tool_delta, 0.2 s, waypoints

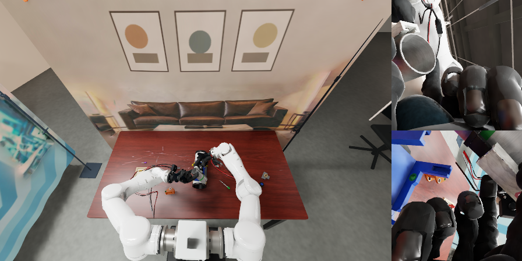R -1 1011 488, -32 -12 -94, 70 -70 -14, 19, tips -51 -138 167, -22 -162 157, -30 -151 102, -14 -149 95, -3 -130 70. L -24 982 469, 82 12 56, 52 -56 -64, 44, tips -35 126 204, -16 173 194, -1 133 118, 2 131 100, 14 126 83. Camera 1282, -1 77 63, 100 2 0

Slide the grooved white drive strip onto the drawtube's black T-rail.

R496501500500499499493t500500500i500500500l500500500 L497501499499499500493t500500500i500500500r500500500l500500500
